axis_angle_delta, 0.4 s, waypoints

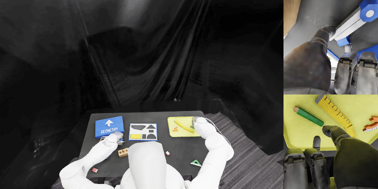R 564 -459 51, 2 3 -100, -85 53 0, 16, tips -42 -84 196, -40 -105 195, -22 -77 99, -3 -78 93, 16 -85 82. L 476 218 19, 1 0 -100, 100 3 1, 36, tips -51 70 198, -51 116 198, -28 75 100, -8 77 94, 9 86 86. Camera -46 25 1231, 66 -2 -75, -7 -100 -3

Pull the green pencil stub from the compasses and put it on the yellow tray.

right position: 0.0 0.0 0.0; rotation: 0.94 0.35 -0.03 0.1; gripper: 1.9; thumb: 0.0 0.0 0.0; index: 0.0 0.0 0.0
left position: -0.1 -0.1 -0.1; rotation: 0.76 0.11 0.64 0.4; gripper: 4.8; thumb: -0.2 -0.4 0.1; index: -0.1 0.2 0.0; ring: 0.0 0.0 0.0
